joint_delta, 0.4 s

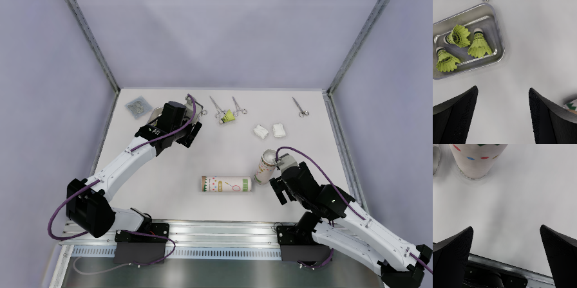R joints 49 34 38 -58 27 7, 152 -244 144, 68 10 -72, 42 -86 28, 84. L joints -30 78 67 -32 -7 10, 336 149 207, 69 -26 -68, -51 -84 -21, 61. Camera -171 16 963, 52 1 -86, 1 -100 -1

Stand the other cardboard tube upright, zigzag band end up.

R632612555448493545500 L586681659385517488493
